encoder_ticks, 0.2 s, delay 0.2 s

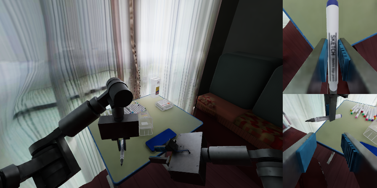R joints 148 -71 35 126 49 -74 -154, 326 -54 170, 38 75 -54, 89 -45 0, 37. L joints -151 -114 138 -66 -36 119 -71, 398 81 112, 0 0 -100, 11 -99 0, 13. Torso joints 0. Base. Camera 51 -1 580, 87 0 -50, 0 -100 0
3735,1235,2443,3486,2611,1209,296,37,330,747,3621,1300,1634,3399,1244,13,0,0,0,2048

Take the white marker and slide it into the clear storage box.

3743,1219,2431,3467,2603,1214,298,36,304,764,3538,1330,1612,3409,871,0,0,0,0,2048
